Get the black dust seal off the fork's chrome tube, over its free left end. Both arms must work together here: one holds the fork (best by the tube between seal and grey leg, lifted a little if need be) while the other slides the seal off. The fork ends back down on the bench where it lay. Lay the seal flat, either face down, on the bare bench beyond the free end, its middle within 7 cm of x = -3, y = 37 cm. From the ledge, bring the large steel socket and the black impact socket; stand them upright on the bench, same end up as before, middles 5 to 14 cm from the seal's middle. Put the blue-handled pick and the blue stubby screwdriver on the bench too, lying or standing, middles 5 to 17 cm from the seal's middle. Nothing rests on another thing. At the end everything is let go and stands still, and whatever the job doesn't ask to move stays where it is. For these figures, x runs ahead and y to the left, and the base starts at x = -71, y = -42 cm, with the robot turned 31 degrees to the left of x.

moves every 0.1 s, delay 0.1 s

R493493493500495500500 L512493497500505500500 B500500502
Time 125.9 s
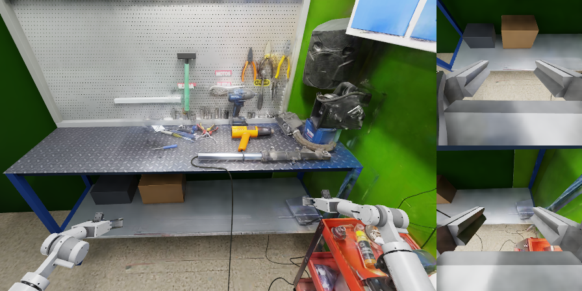C534 R609685412499566575600502500076e614642272 L379703402501569573600498500074e374643262 E500534

R488487485499491499500 L524485494501509499500
R483481478499487499500 L534479490501513499500
R478477473498484499500 L542474488500517499500
R479475471498483499500 L543473486500518499500
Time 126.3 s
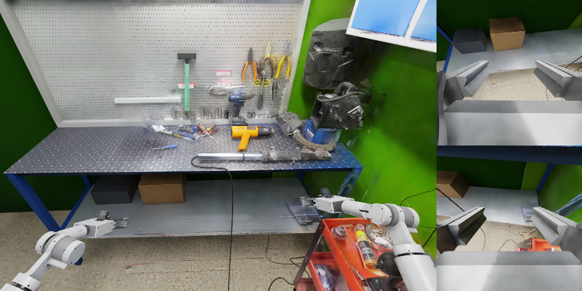C534 R599676405484566573598501520076e621641270 L393694398516568571598498479074e367642261 E500534

R479475471498483499500 L541472486501518499500
R479475471498484499500 L541472485501518499500
R479475471499484499500 L541472484501517499500
R481475471499483499500 L541472483501517499500
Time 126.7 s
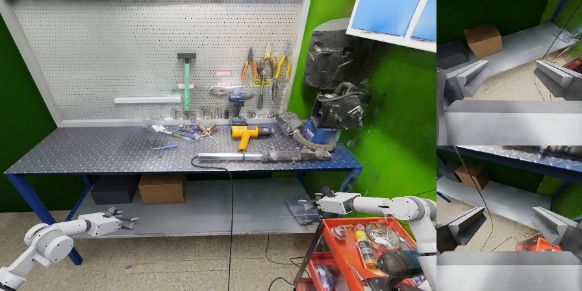C534 R589663393467567566589500545076e632638270 L411683391535568565588498453074e356638265 E500534

R481475471498483498500 L541471483501518499500
R481474471498483498500 L540471482500518498500
R481474471499483499500 L540470482501517498500
R482474469499483499500 L539470481501517499500
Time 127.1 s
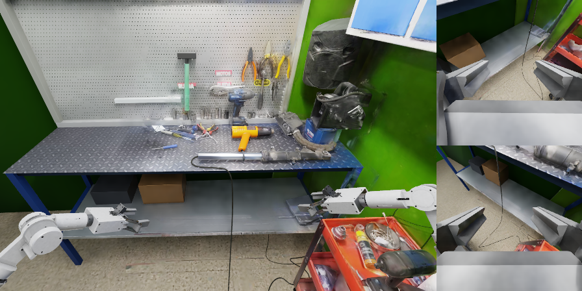C534 R579652380452569554574499567076e641634275 L428671382552567553572498431074e348634272 E500534

R483474470499483499500 L539470480501518499500
R483474470498483498500 L538469479501518499500
R483474469498483498500 L538470478501517499500
R484473469499483499500 L538469478501518499500
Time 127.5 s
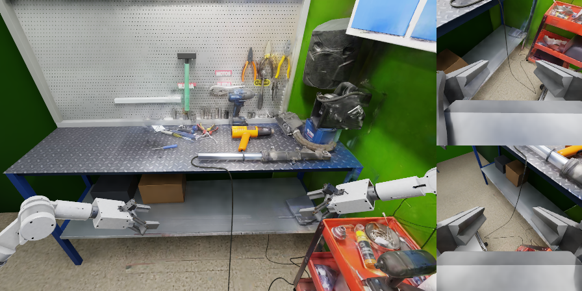C534 R571640367441571538553499585076e645629284 L444660372565567537551498414074e346629284 E500534

R485473469499483499500 L538469477501518499500
R485474469499483498500 L538468476501518498500
R485473468499483498500 L537468474501518498500
R485473468499483499500 L536468473501518499500
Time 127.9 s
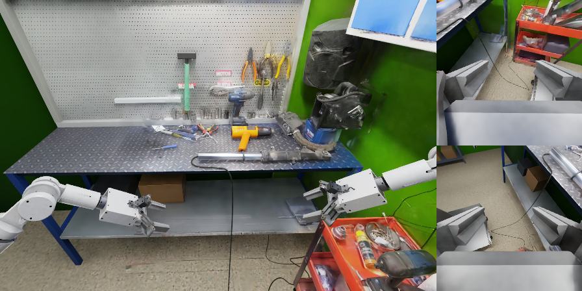C534 R563628353434572520529499596076e645623296 L460647361573566518526498403074e349625298 E500534

R486473468499483499500 L536468473501518499500
R488476471499485498500 L533471475501516498500
R490479475499487498500 L529474477501514498500
R495489487499493499500 L517485488501508499500
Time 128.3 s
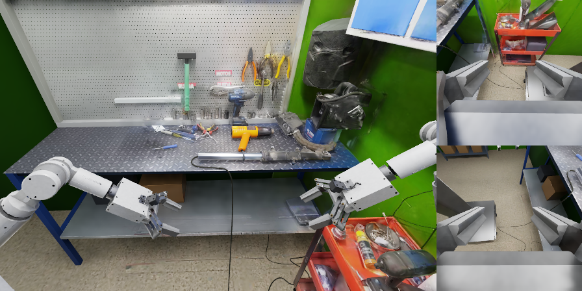C534 R557617340432574504505499600076e642618308 L473636349576565501501500400074e355620309 E500534

R500498497 L506493497
R502502499 L502497499
R501502500 L502497500
L502497500
R502501500 L502497500
L502498500
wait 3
B505500500
